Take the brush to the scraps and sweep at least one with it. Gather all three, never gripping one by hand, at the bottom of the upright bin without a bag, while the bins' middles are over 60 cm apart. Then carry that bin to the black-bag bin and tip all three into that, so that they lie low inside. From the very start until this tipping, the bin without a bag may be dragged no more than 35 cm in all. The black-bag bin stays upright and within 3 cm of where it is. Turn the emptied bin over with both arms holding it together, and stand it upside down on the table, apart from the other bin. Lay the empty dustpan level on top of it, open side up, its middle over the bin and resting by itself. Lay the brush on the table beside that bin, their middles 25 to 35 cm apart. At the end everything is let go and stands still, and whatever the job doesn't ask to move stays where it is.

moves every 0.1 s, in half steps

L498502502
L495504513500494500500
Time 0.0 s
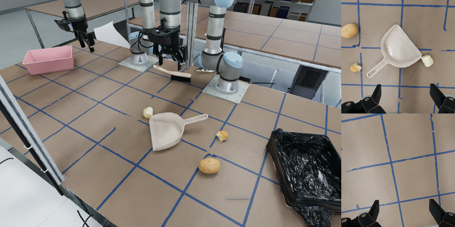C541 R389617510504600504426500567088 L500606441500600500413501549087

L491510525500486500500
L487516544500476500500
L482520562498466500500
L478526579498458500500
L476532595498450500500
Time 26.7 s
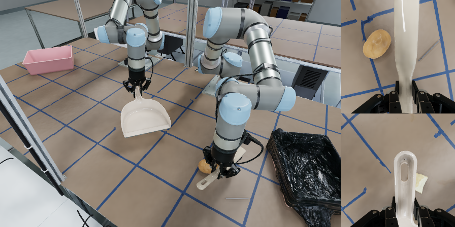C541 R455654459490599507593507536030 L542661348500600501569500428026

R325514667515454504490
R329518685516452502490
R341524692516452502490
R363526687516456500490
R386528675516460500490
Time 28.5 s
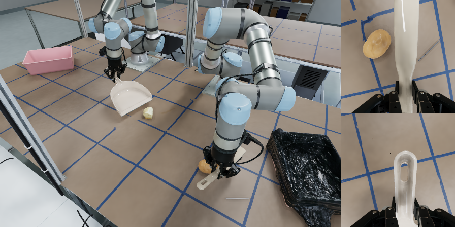C541 R420660505485598515573500569030 L542661348500600500569500428026

R500538500495500494490 L498532500
R500546500493500495490 L498540502
R502550500493500495490 L496548502
R502552498493500493490 L496550502
R502552498493500493490 L496552502
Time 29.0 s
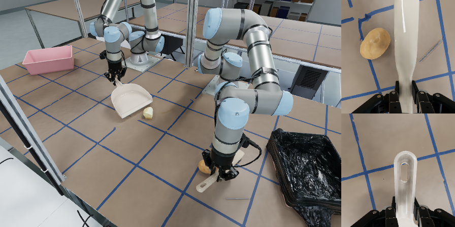C541 R420666505488599512573500569030 L542665348500600500569500428026

R502552498493500493490 L496552502
R502552500493500493490 L496552504
R502552500493500493490 L496552504
R502552500493500493490 L496552504
R502552500493500493490 L496550504
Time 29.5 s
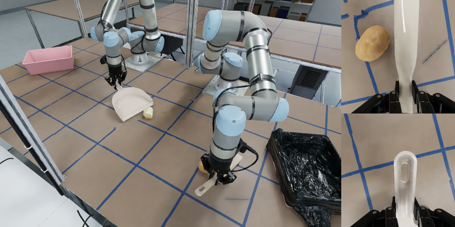C541 R420673505492599508573500569030 L541672348500600500569500428026

R500540500495500494490 L489544511
R500528500 L482538518
R500518500 L475532527
R502510500 L471528531
R502506500 L471522531
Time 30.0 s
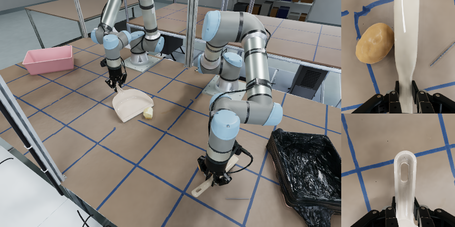C541 R420677505493600507573500569030 L539678351500600501569500428026

R502504500 L469512531
L467506532
L467504534
L466502536
L466500536
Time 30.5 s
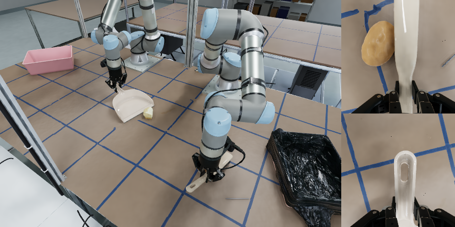C541 R420677505494600507573500569030 L534679356500600501569500428026

L466500538
L466500538
L468500536
L466500536
L466500536
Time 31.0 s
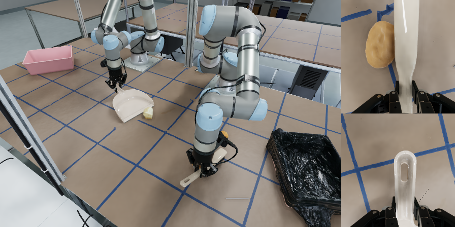C541 R420677505494600507573500569030 L529679361500600501569500428026

L466500536
L466500536
L466500536
L466500538
L466500538
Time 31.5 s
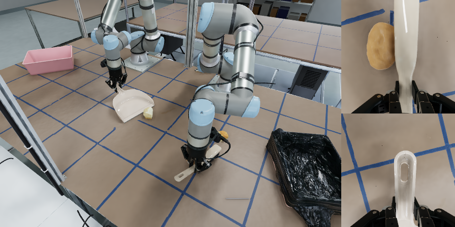C541 R420677505494600507573500569030 L524679366500600501569500428026

L466500536
L466500536
L466500536
L466500536
L466500536
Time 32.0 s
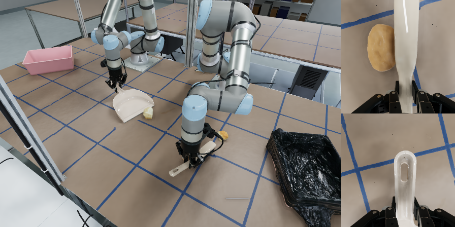C541 R420677505494600507573500569030 L519679371500600501569500428026

L466500538
L466500538
L466500538
L468500536
L468500536
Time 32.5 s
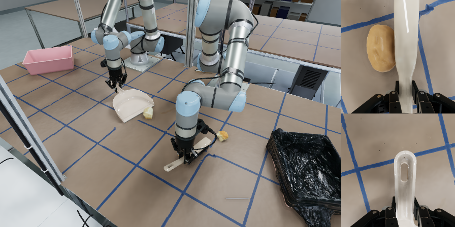C541 R420677505494600507573500569030 L514679377500600501569500428026

L468500536
L466500536
L466500536
L466500536
L466500538
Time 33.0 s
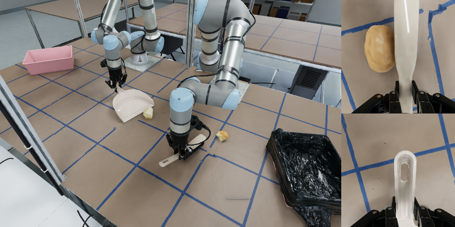C541 R420677505494600507573500569030 L509679382500600501569500428026

L466500538
L466500536
L466500536
L466500536
L466500536
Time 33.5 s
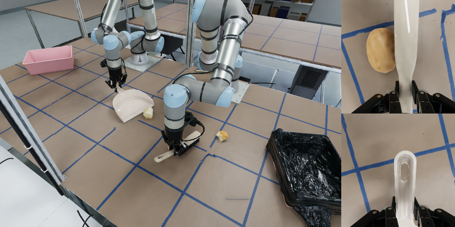C541 R420677505494600507573500569030 L504679387500600501569500428026

L466500536
L466500538
L466500538
L466500538
L468500536
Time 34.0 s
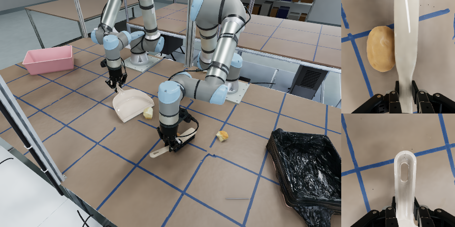C541 R420677505494600507573500569030 L499679393500600501569500428026

L468500536
L468500536
L466500536
L466500536
L466500538
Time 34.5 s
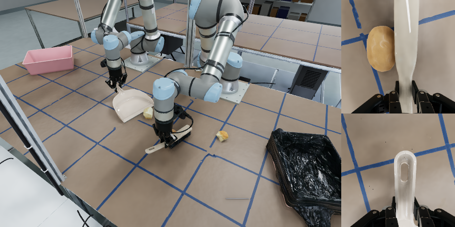C541 R420677505494600507573500569030 L494679398500600501569500428026

L466500538
L466500538
L468500536
L468500536
L466500536
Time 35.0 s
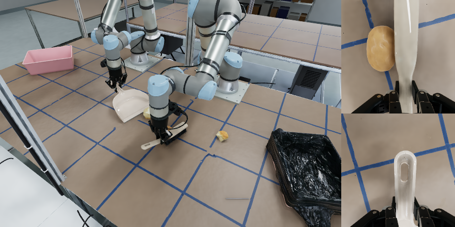C541 R420677505494600507573500569030 L489679403500600501569500428026

L466500536
L466500536
L466500538
L466502538
L466502538
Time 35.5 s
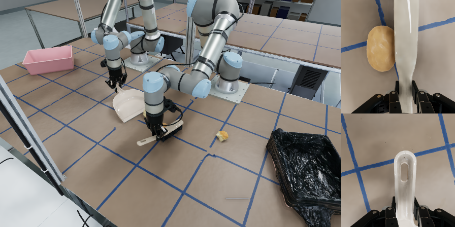C541 R420677505494600507573500569030 L484679408500600501569500428026

L468502536
L468500536
L468500536
L466500536
L466500536
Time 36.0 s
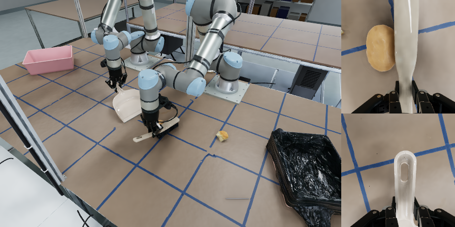C541 R420677505494600507573500569030 L479679414500600501569500428026

L466500538
L466500538
L466500538
L468500536
L468500536
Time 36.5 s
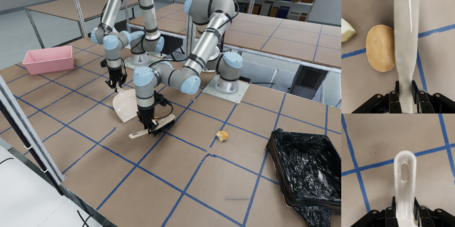C541 R420677505494600507573500569030 L474679419500600501569500428026

L468500536
L466500536
L466500536
L466500536
L466502536
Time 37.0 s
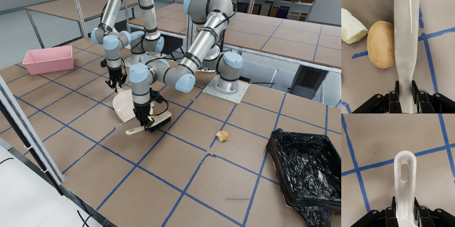C541 R420677505494600507573500569030 L469678424500600500569500428026

L466502538
L468504536
L468504536
L468504536
L466504538
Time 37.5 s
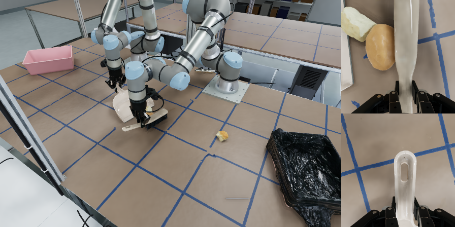C541 R420677505494600507573500569030 L464678429500600500569500428026

L466504538
L466504538
L466504538
L466504538
L468504536
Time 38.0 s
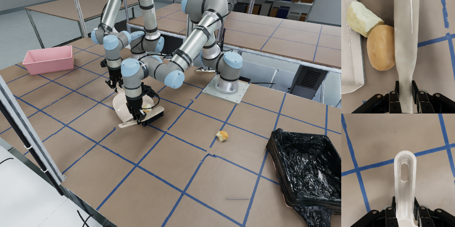C541 R420677505494600507573500569030 L458678435500600500569500428026

L468504536
L468504536
L466504536
L466504538
L466504538
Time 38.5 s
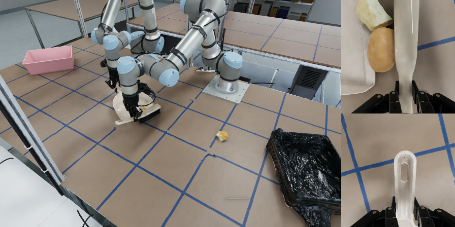C541 R420677505494600507573500569030 L454678440500600500569500428026

L466504538
L468504536
L468502536
L468500536
L468498536
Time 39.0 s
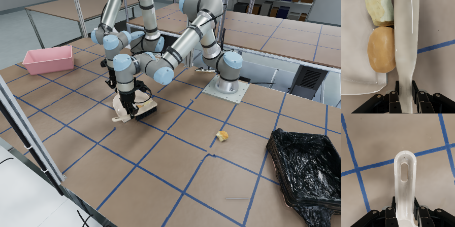C541 R420677505494600507573500569030 L448678445500600500569500428026

L468498536
L468498536
L468498536
L468498538
L468498538
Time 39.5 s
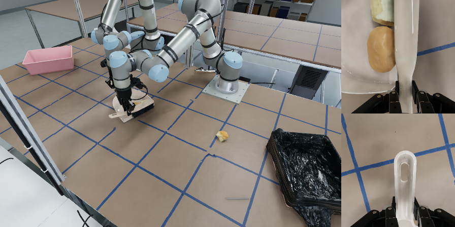C541 R420677505494600507573500569030 L443677451500600500569500428026

L466498538
L466500538
L466500538
L466502536
L482500520
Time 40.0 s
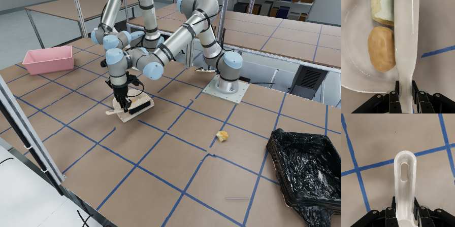C541 R420677505494600507573500569030 L438676456500600500569500428026

L498496502
L515492486
L524490477
L529486471
L533486468
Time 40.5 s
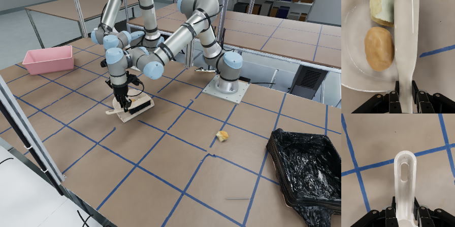C541 R420677505494600507573500569030 L440675454500600500569500428026

L533486468
L535486466
L535484466
L533484466
R500488500496500496490 L529478471
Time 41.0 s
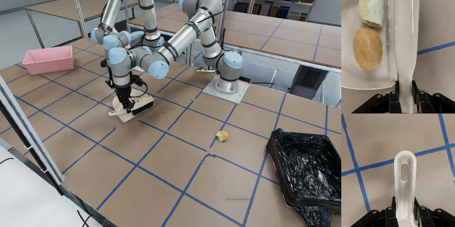C541 R420677505494600507573500569030 L444672449500600500569500428026

R500476500493500493490 L524472475
R500464498489500489490 L520466480
R502458498487500487490 L518464484
R502454500487500487490 L516460484
R502452500484498486490 L516458484
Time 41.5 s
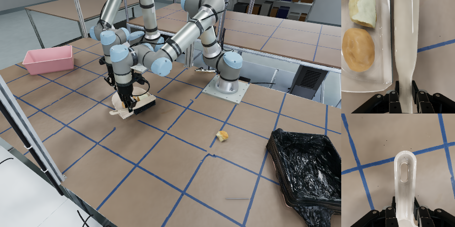C541 R420672504499600501573500569030 L448668447500600500569500428026

R502452500484498486490 L516456484
R502452500484500486490 L514456484
R502452500484500486490 L514456484
R502450500484500486490 L514458484
R502450500484500486490 L514458482
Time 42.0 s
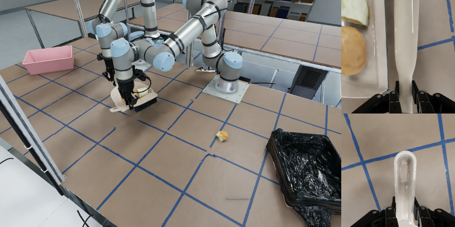C541 R420665504506600493572500569030 L450661444500600500569500428026

R502450500484500486490 L514458484
R502462500489500489490 L511468487
R500474500493500493490 L507478491
R500486500495500494490 L506486495
R500494500 L504492498
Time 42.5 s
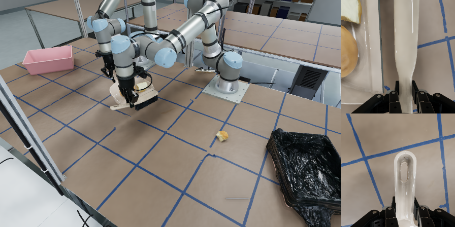C541 R420660504511599488572500569030 L451657443500600500569500428026

L502496498
hold
hold
hold
hold
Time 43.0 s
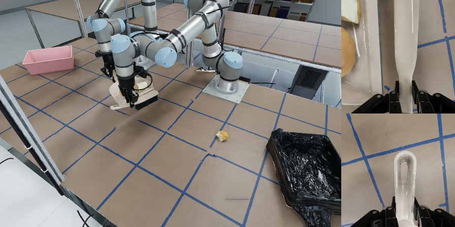C541 R421660504512598487572500569030 L451657442500600500569500428026

hold
hold
hold
hold
hold
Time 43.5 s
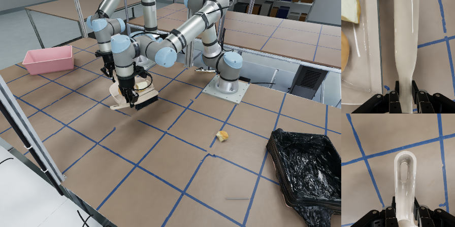C541 R421660504512598487572500569030 L451657442500600500569500428026

hold
hold
hold
hold
hold
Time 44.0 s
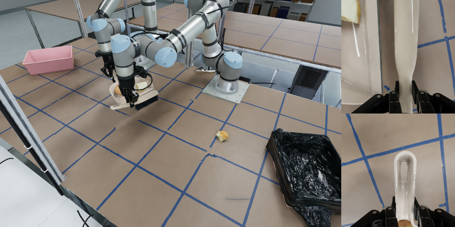C541 R420660504512598487572500569030 L451657442500600500569500428026

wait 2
L513500487
L551502446500496500490
L609502392500490500490
L684504336500482500490
L664502356500484500490
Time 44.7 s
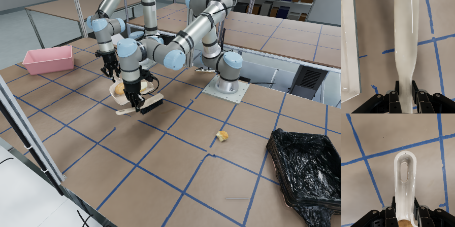C541 R421660504512598487572500569030 L462657431500600501572500430026

L723504330500480500490
L674502375500484500490
L738506352500480500490
L687504390500484500490
L754506375498480500490
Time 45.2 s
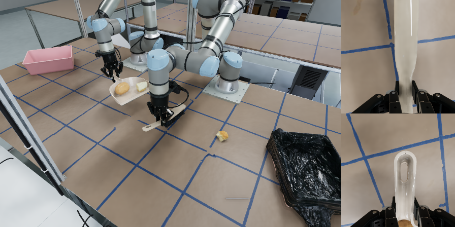C541 R421660504512598487572500569030 L493658410500600501578500437026

L699504408498484500490
L763508402498478500490
L704506430500484500490
L756508433500480500490
L696506455500484500490
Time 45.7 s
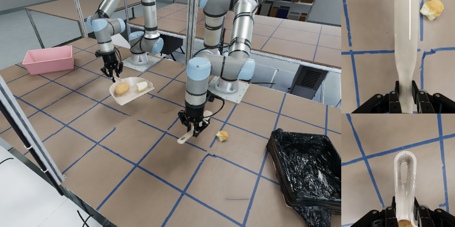C541 R421660504512598487572500569030 L527659396500600500584500445026

L735508461500482500490
L747508474500480500490
L744510484500480500490
L705508494500484500490
L641506499500488500490
